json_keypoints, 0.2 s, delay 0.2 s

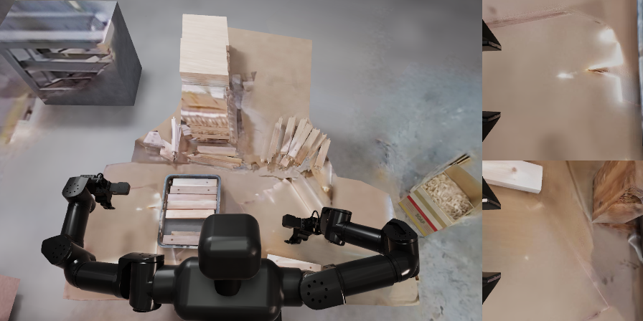R 271 -246 96, 5 47 -88, 99 -11 0, 66. L 393 560 132, -1 -5 -100, -100 1 1, 64. Camera -89 -27 1428, 48 0 -88, 2 -100 1
{"right": {"points": [264.4, -301.4, 202.1, 228.1, -240.9, 95.9, 313.6, -250.2, 96.2]}, "left": {"points": [393.7, 566.7, 251.9, 351.1, 560.7, 132.3, 435.0, 559.7, 131.8]}}

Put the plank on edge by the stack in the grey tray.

{"right": {"points": [214.0, -341.0, 199.3, 180.0, -279.7, 92.9, 264.9, -291.8, 93.4]}, "left": {"points": [393.8, 566.6, 252.0, 350.7, 560.8, 132.3, 435.6, 559.7, 132.0]}}
